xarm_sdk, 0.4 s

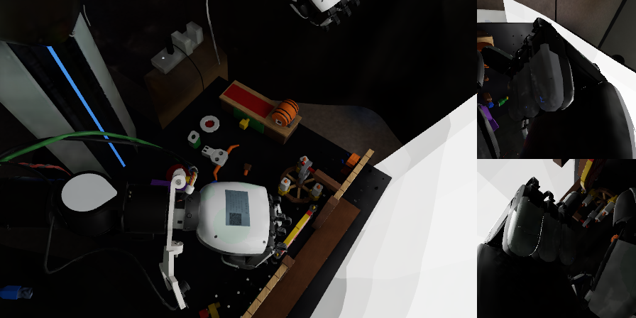R 558 -88 160, 0 53 -85, -85 -45 -28, 40, tips 38 104 71, 39 39 77, 24 75 5, 40 72 -8, 55 71 -20. L 413 306 237, -20 -3 -98, 98 -8 -20, 0, tips 19 -84 76, 18 -58 77, 14 -73 18, 31 -74 7, 48 -74 -3. Camera 628 -214 665, -28 38 -88, 80 59 0
right.set_servo_cartesian([557.6, -87.7, 160.4, -161.8, 26.9, -53.8])
right.set_gripper_position(357)
right.move_thumb(37.8, 104.1, 71.0)
right.move_index(39.5, 39.3, 76.6)
right.move_middle(24.1, 74.7, 5.4)
right.move_ring(39.9, 72.1, -7.8)
right.move_little(55.2, 70.5, -19.6)
left.set_servo_cartesian([412.9, 306.4, 237.1, -168.4, 2.6, 85.6])
left.set_gripper_position(0)
left.move_thumb(19.5, -84.3, 76.1)
left.move_index(17.6, -57.5, 77.2)
left.move_middle(14.3, -73.2, 17.8)
left.move_ring(30.9, -73.5, 7.4)
left.move_little(47.8, -73.6, -2.8)

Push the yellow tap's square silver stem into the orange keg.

right.set_servo_cartesian([550.9, -140.5, 139.2, -165.5, 33.6, -71.5])
right.set_gripper_position(279)
right.move_thumb(37.9, 102.8, 70.8)
right.move_index(39.5, 39.7, 76.4)
left.set_servo_cartesian([413.1, 306.3, 237.1, -168.3, 2.6, 85.6])
left.move_thumb(19.7, -84.2, 76.0)
left.move_index(17.6, -57.4, 77.2)
left.move_middle(14.2, -73.2, 17.7)
